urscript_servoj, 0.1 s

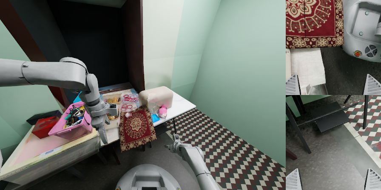R joints -67 0 0 -101 -1 -55 0, 429 -236 -200, 48 -2 -88, 0 -100 2, 119. L joints -77 74 127 -145 -54 78 -39, 335 259 185, 1 0 -100, -97 -25 -1, 118. Base. Camera 49 26 650, 83 2 -55, 1 -100 -2
servoj([-1.1695, -0.0015, -0.0017, -1.7670, -0.0144, -0.9663, -0.0069]) # right
rq_move(2) # right
servoj([-1.3423, 1.2853, 2.2244, -2.5385, -0.9442, 1.3686, -0.6823]) # left
rq_move(3) # left
set_base([0.000, 0.000, 0.0000])

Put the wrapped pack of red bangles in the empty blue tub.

rq_move(2) # left
set_base([0.010, 0.003, -0.0145])
